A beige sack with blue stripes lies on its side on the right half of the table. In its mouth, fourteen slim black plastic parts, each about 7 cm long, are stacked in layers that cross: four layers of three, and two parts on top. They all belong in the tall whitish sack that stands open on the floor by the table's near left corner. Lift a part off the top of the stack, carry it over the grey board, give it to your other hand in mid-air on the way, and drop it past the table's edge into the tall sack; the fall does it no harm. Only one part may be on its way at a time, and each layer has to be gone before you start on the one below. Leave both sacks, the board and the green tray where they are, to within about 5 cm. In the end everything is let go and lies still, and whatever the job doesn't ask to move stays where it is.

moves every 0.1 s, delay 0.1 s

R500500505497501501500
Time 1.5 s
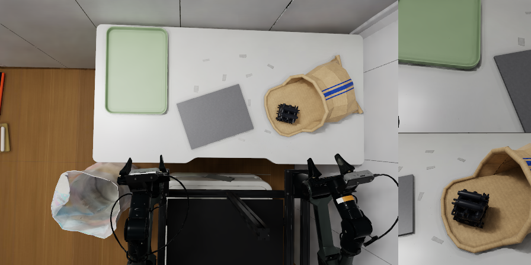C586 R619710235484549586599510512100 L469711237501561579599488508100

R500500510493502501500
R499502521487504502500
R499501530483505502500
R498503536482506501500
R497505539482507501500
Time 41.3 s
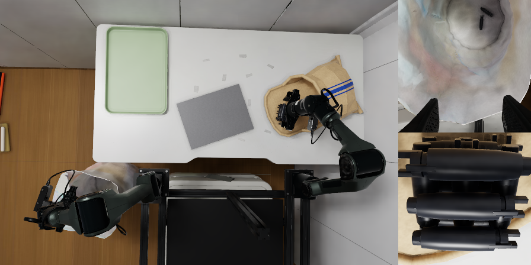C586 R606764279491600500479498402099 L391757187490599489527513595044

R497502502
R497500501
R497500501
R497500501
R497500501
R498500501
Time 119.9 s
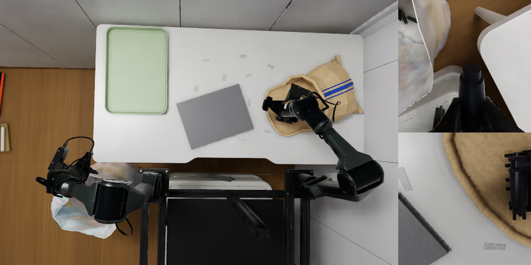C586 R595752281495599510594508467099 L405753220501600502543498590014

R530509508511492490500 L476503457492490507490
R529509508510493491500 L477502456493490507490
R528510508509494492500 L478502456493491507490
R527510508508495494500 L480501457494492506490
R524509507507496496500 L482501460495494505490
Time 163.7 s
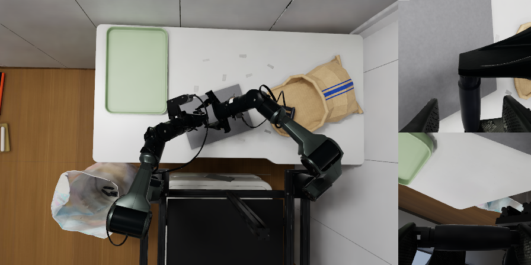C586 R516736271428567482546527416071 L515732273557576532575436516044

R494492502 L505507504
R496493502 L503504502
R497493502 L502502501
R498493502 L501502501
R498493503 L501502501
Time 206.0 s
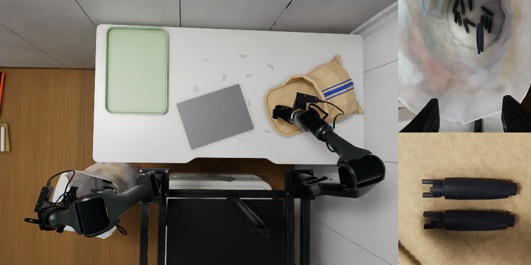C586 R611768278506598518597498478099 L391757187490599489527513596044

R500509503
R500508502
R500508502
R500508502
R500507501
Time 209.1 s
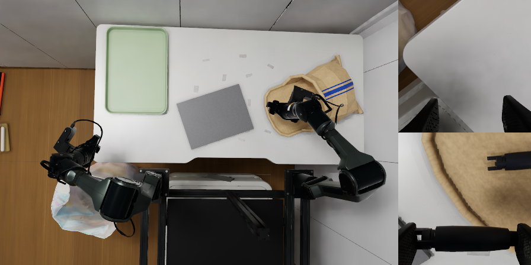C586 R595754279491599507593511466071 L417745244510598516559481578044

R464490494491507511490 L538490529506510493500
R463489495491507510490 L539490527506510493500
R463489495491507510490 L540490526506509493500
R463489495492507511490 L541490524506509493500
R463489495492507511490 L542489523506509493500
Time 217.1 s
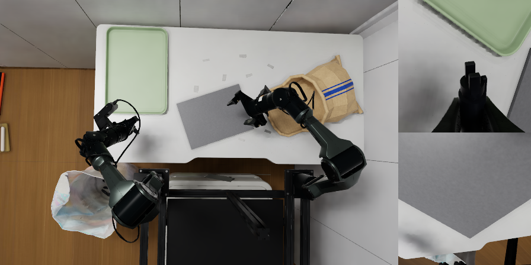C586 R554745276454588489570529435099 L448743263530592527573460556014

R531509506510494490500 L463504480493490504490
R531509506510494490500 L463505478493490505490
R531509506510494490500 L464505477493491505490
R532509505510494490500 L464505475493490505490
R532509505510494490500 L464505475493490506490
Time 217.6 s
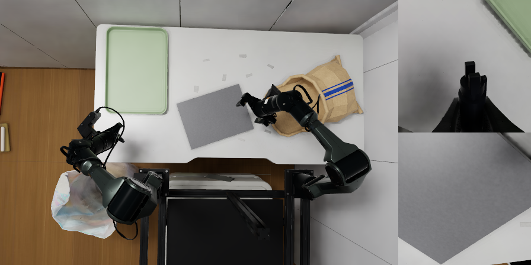C586 R564748278465594496577526443099 L435746255523595522567468567014

R531509506510494490500 L464505473493490507490
R531509506510494490500 L464505472493490507490
R531509506510493490500 L465505471493490507490
R531508506510493490500 L466505470493490507490
R531508506510493490500 L467504469493490507490
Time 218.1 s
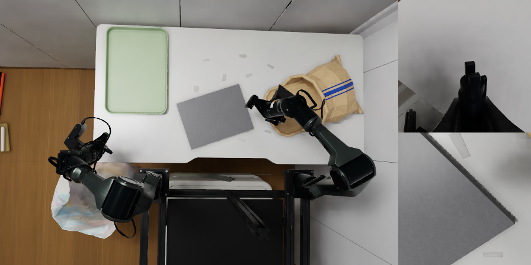C586 R575751279477597504585522452099 L422748243514598515560479577014

R530508506509494490500 L468504468493490507490
R530508506509494490500 L469504466494489507490
R530508506510494490500 L470504465494489507490
R530508506510494490500 L471504464493490507490
R530508506510494490500 L472504464493490508490
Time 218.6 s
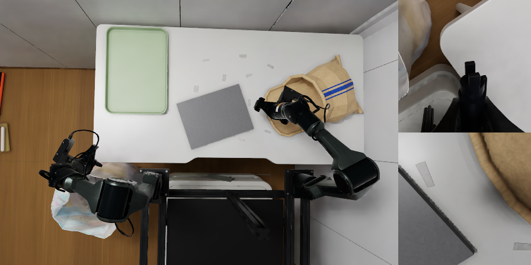C586 R586755280490599513591515462099 L411751229506599508551490586014

R530509506510494490500 L474504463493490508490
R529509506510494490500 L475503462493490508490
R528509506509494490500 L476503461493490507490
R528509506509494491500 L476503461493490507490
R527510505509495492500 L477503460493490507490
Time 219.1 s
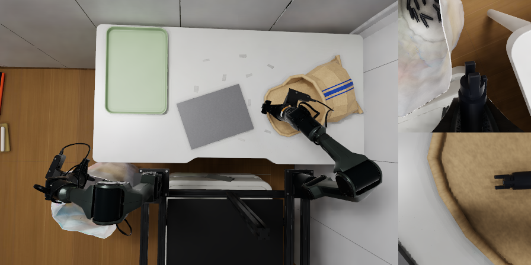C586 R598759282503597525596505471099 L402754212498600498539502592014

R527510505508495493500 L478502459493491507490
R525510505507496494500 L479502460494492507490
R522510505505496495500 L481501463496494506490
R516508503504497497500 L484500472497496505490
R512508501502498498500 L486499477498498504490
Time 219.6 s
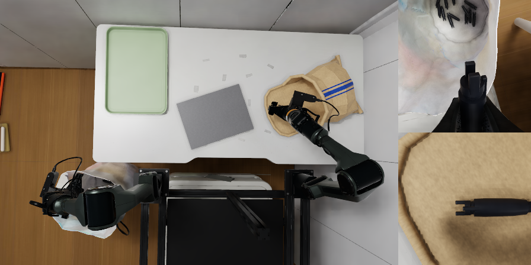C586 R607762284509594533597500475099 L397757199494599492529510595014

R510508499 L488499481498499504490
R509508499 L488498482498499504490
R508508498 L489498484498499503490
R507508498 L490498487498499503490
R506507497 L491497491498499503490
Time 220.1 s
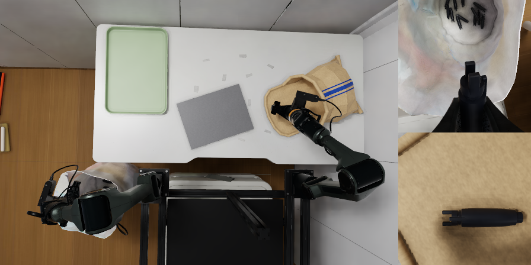C586 R610764285509593535597499476099 L394758191493599490527511596014

R505507497 L491497491499499503490
R505506497 L491497491
R505507497 L491497490
R506507497 L491497491
R505506496 L491497494
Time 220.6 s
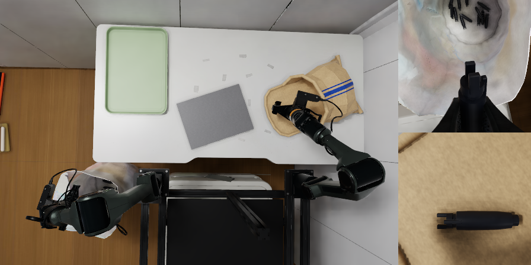C586 R611764285509593535597499476099 L394758188493599490527512595014

R504506496 L492497496
R502505496 L493497498
R502505497 L493497499
R502505497 L493496499499499503490
R502505497 L493496499499499503490
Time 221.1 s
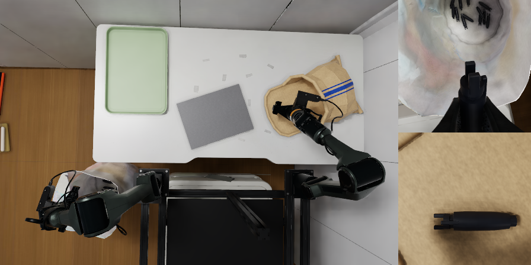C586 R611765285509593535597499476099 L393758187493599490528512595014

R502504497 L494497500
R502502498 L496498500
L498498500
hold
hold
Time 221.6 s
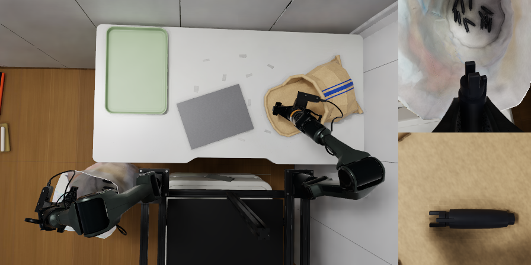C586 R612766284510593534597499477099 L392758187491599489526513596014

hold
R500504501 L500499500500500500532
R500507502 L500499500500501500532
R501511504 L500499500500501500523
R501511504 L500499500500501500505
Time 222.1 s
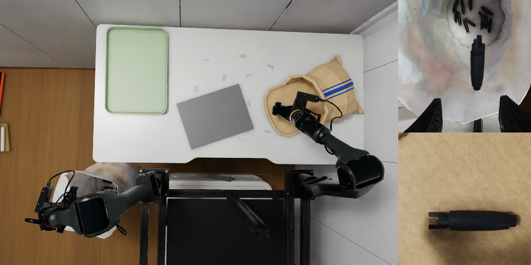C586 R612767284510594534597498477099 L392758187490599489526513596042

R501510505
R500509504
R500507504
R500507505
R500507505
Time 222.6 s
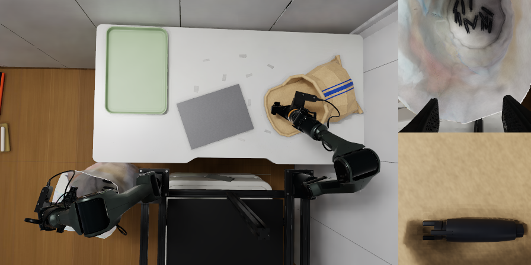C586 R612772285510594534597498477099 L392757187490599489526513596044

R500505505
R500502505
R500499504
R499498504
R499498504
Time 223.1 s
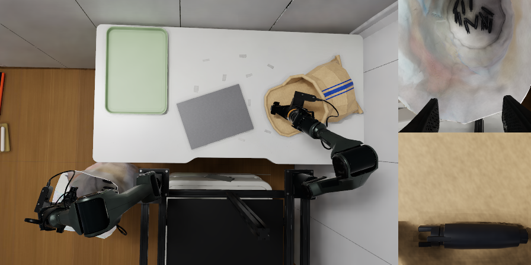C586 R613774286509594533597498477099 L392757187490599489527513596044

R499498504
R499499503
R500499503
R500499502
R500499502
hold
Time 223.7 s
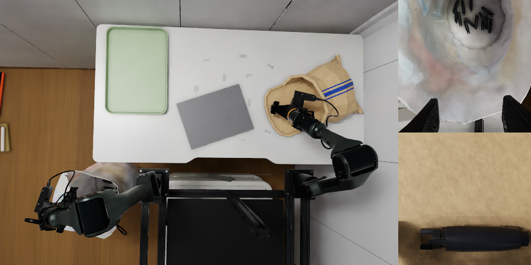C586 R612773286509594534597499477099 L392757187490599489527513596044

hold
hold
hold
R500500500500499500460 L502499507
R500500500500499500460 L504498515
R500500500500500500460 L508496527501501499500
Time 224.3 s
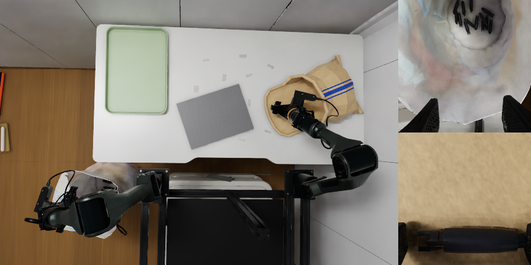C586 R612773287509594534597499477078 L391757187489599489527513595044

R500500500500500500460 L514497536502501497500
R500500500500500500460 L517497541503502496500
R500500499500500500460 L519498542504503495500
R500495500 L520498542505505494500
R500491499 L520497542506505494500
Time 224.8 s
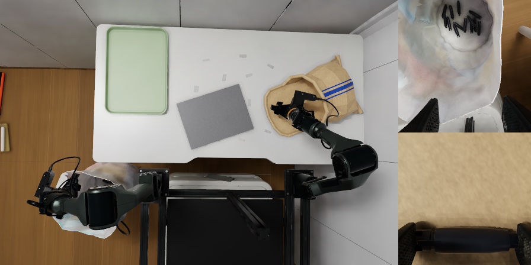C586 R613773287509594534597499477071 L394753202490599492533511594044

R499482500 L522497542507506493500
R499473501 L523496542507507493500
R496467500 L524496542507508493500
R493466498499501501490 L525497541507508493500
R486469495497502503490 L527497540507508492500
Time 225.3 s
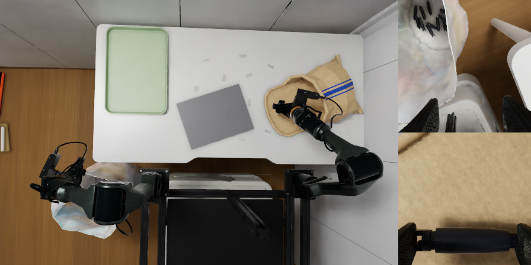C586 R612766287509593535597499477071 L400750218495600501543501590044

R480472494495503505490 L528496539507508492500
R474477492493505508490 L529495538507508492500
R471481492492505509490 L530495537507508492500
R468485491491505510490 L532496536507509492500
R467487491491505511490 L533496535507509493500
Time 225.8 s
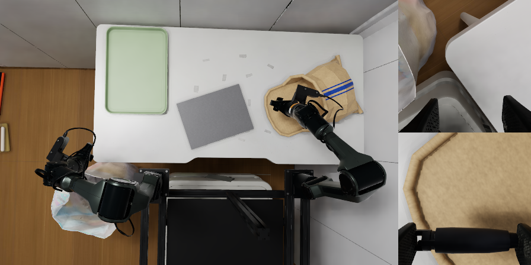C586 R603756286502596526595506471071 L410746235505599510554489583044

R466489490491506511490 L535495534507509493500
R465491489490506511490 L535495533506508492500
R465492489489506511490 L536494531506508492500
R465493489489506512490 L538494530506508492500
R465493489489505512490 L539494528507508492500
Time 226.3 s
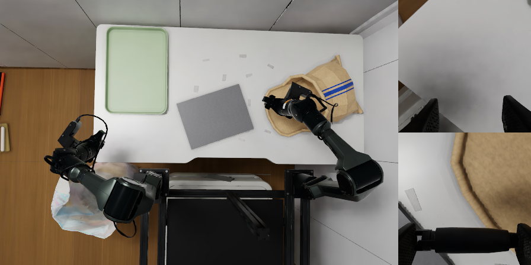C586 R591752285491598517591515462071 L421743248512598517563479575044

R465493489489505511490 L540494527506508492500
R464492489489505511490 L541494525506508492500
R464492489489505511490 L542494524506509492500
R464491489489506512490 L543494521506508492500
R464491489489507512490 L544494520506508492500
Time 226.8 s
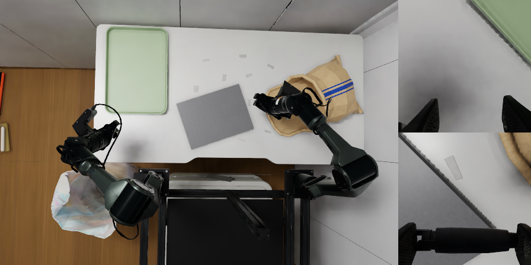C586 R578749283478597506585523453071 L436739259522595524570468564044

R464491489489507512490 L545494518506508492500
R464491489489506512490 L545494517506509492500
R464490489489506512490 L546494515506509492500
R464490489489506512490 L546494513506509492500
R463490489489506511490 L547494511506509492500
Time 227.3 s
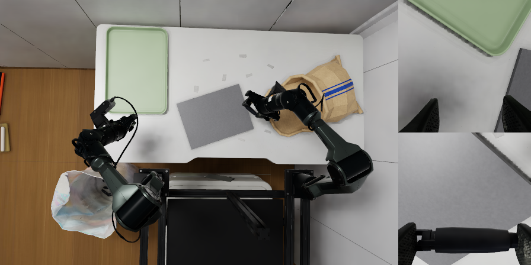C586 R565746281463593497576529442071 L452736266532590529575457551044

R463489489489506512490 L547494510506509492500
R463489489489506512490 L547494508505508493500
R464489489489506512490 L547494507505508493500
R463489489488506512490 L546494506505508493500
R463488489488506512490 L544494506506507493500
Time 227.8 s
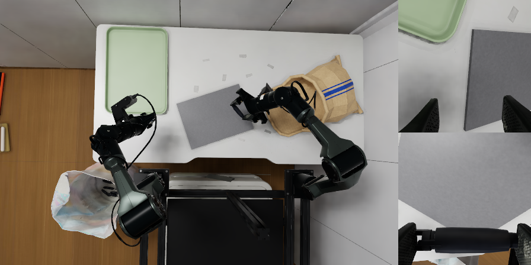C586 R551744279449586491566532432071 L471732270544585530577447535044

R463488489489506512490 L544495505506506493500
R464488489489506512490 L544495504505506494500
R464487489489506512490 L544495502504505494500
R463487491489506512490 L543495501504504495500
R463487491491505511490 L543495500503503495500
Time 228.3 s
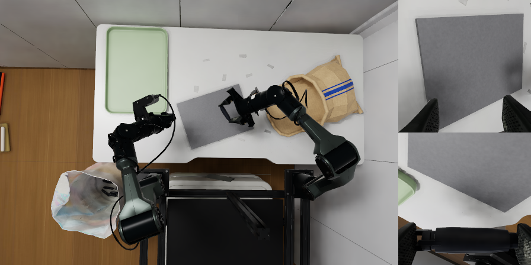C586 R537740276435575485554531422071 L491728271554578531577439519044

R463487491492505510490 L543496500502502496500
R464487492494504508490 L543499501501500497500
R466487494495503506490 L539502501500498498500
R475490496497502504490 L527504501499497498500
R479491496498502503490 L520509503498497498500
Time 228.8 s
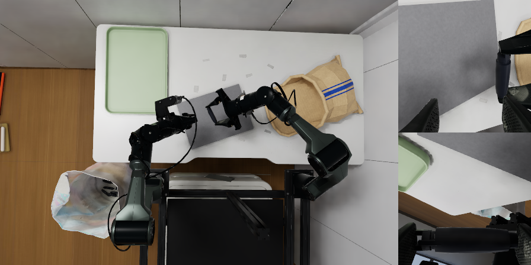C586 R524737273429568482549529418071 L508726271558575531576436514044

R481492496498502502490 L517513504498497499500
R482492496498501502490 L516516504498497499500
R484493497 L513516504498497500500
R487494496 L509514503497498500500
R490495496 L507513503497498500500
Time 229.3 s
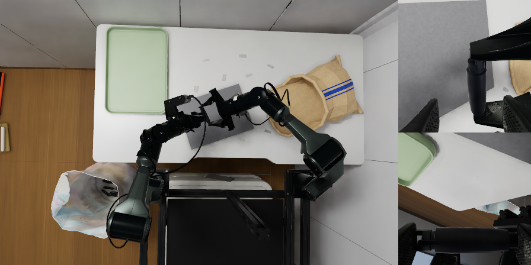C586 R519736273428567483547529417071 L513729272558575532575436514044

R491495496 L505513502497498500500
R492496497 L505513503
R492496497 L505513503
R492497497 L505513503
R494497497 L503512501
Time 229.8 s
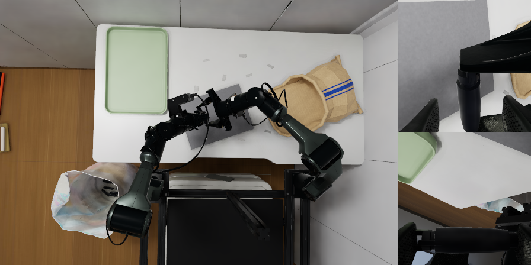C586 R516735273428567482547528416071 L516732274558575532575436515044

R495497498 L501510500
R496497498 L500508499
R497497498 L499508498
R497497498 L499508498
R497498498 L499507498
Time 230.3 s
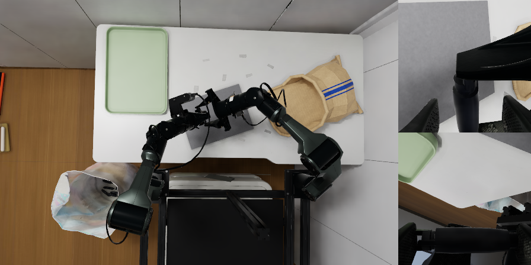C586 R516735273428567482547528416071 L517733274558575532575436516044

R498498498 L500504499
R498498499
R499498499
hold
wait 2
L500500500500500500460
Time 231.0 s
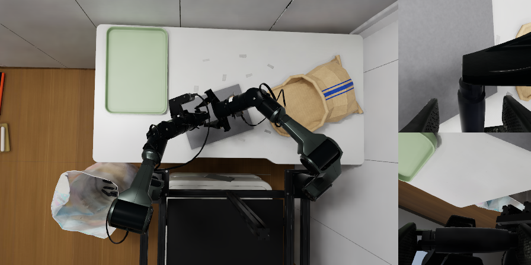C586 R515735272428567482547529417071 L516734274557576531575436517044

L500500500500500500460
L500500500500500500472
L500500500500500500486
L500500500500500500486
L500500500500500500486
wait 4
R500500500500501500530 L495500497
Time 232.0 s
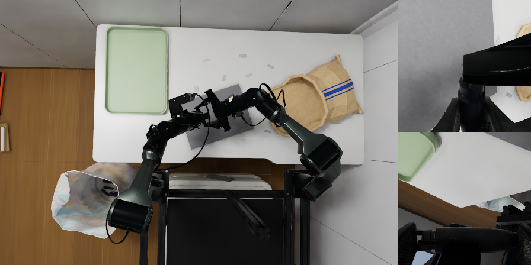C586 R515735272428567482547529417071 L516734274557576531575436517015

R501500500500501500530 L489499495
R502500500500500500524 L477500493
R503501500500500500505 L468498494
R504502501 L463499494
R505502501 L461500495500501500490
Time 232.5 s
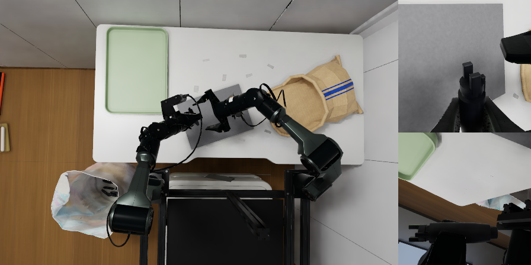C586 R515734272427566482547528416099 L508735273556576532575436519015

R506502502 L460501495499500501490
R507501504 L460502496498499502490
R509502505 L459503495497497503490
R510502505 L459504495496496503490
R511502503 L458504495495495504490
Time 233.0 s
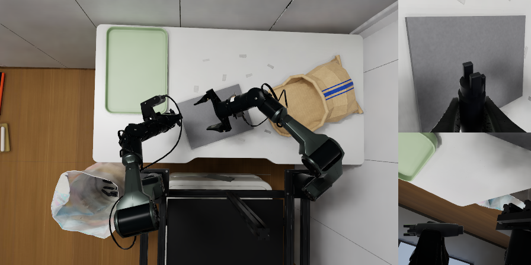C586 R517734272427566482546528416099 L491737272553578533575439524015

R511502502 L458503496494494504490
R512501502 L458502495494493505490
R513502501 L457503494494492505490
R514501500 L457503492493492505490
R514502499 L457503491493492504490
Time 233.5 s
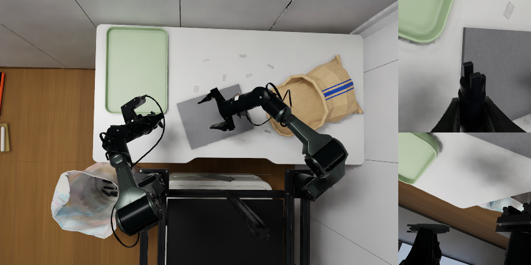C586 R520734274427566484545529416099 L474739271544584532576446536015

R514501499 L458504489493492504490
R514501498 L458504487493491505490
R514501498 L459504486493491505490
R514501498 L458504485493491505490
R514501498 L459504483493491504490
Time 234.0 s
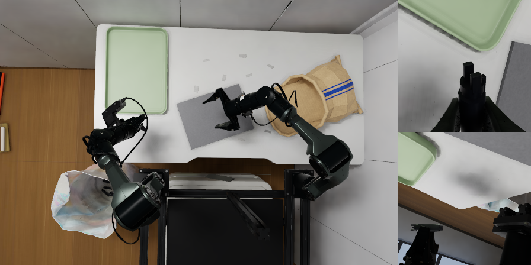C586 R525734274427566484545529416099 L457742266535589529574455550015

R514501497 L459504482493491504490
R514502497 L460504480493491505490
R513501497 L461504479493491505490
R513501497 L461504477493491505490
R514501497 L461504476493491505490
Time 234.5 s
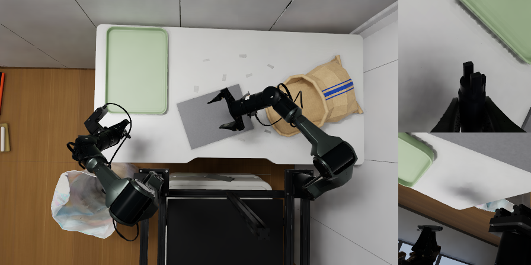C586 R529734274427566484545529416099 L441745259525594524570465562015

R514501496 L461504474493491506490
R514501496 L462504473493490506490
R514501497 L462505471493490506490
R514501497 L462505470493490507490
R513501496 L463504469493490507490
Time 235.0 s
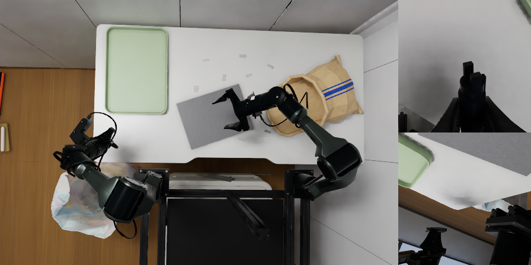C586 R534734273427566484545529416099 L426748247517597517562476574015

R513501496 L464504468493490507490
R513501496 L466504466493490507490
R514502496 L467504465493490507490
R514502496 L468503464493490507490
R514501496 L469503463493490507490
